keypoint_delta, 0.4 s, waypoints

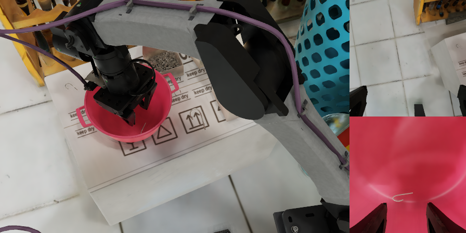R -75 669 367, 18 98 -12, 57 0 82, 38. L -408 400 335, -7 88 46, 99 1 13, 90. Camera 714, 0 88 47, 100 0 0

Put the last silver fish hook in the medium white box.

R500500494510498500504498493 L500500500
